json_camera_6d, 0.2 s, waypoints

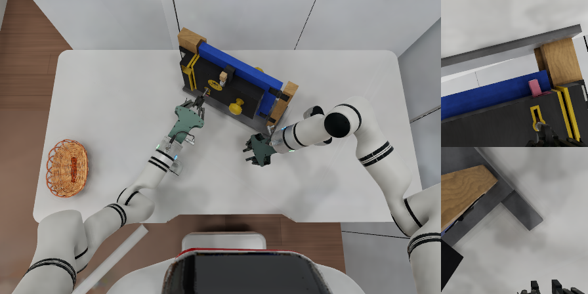R 83 20 793, -47 23 85, 30 95 -9, 20. L -60 -128 786, 49 -84 25, -85 -52 -8, 8. Camera 872, 1 -25 -97
{"right": {"position": [0.083, 0.020, 0.793], "rotation": [0.830, -0.216, 0.514, 0.302, 0.949, -0.090], "gripper": 0.020}, "left": {"position": [-0.060, -0.128, 0.786], "rotation": [-0.193, 0.175, 0.966, -0.850, -0.521, -0.076], "gripper": 0.008}}

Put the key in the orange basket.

{"right": {"position": [0.083, 0.021, 0.793], "rotation": [0.830, -0.216, 0.514, 0.303, 0.949, -0.090], "gripper": 0.021}, "left": {"position": [-0.061, -0.130, 0.785], "rotation": [0.190, 0.383, 0.904, -0.850, -0.397, 0.347], "gripper": 0.000}}
